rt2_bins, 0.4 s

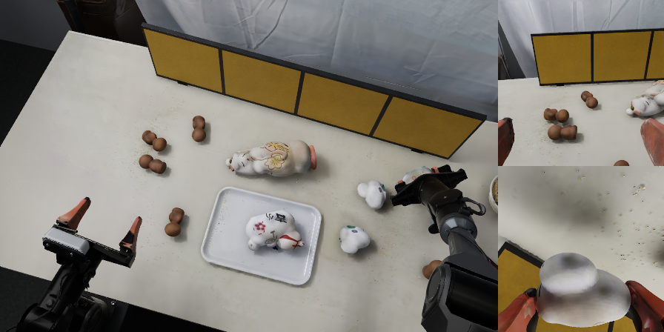R 486 -330 65, 63 5 -77, -49 80 -35, 72. L 184 282 201, 99 -8 -13, -9 -99 -5, 100. Camera -8 -48 985, 42 11 -90, 26 -97 0

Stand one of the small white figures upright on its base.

0 140 118 129 46 122 162 78 128 128 128 128 128 128 0
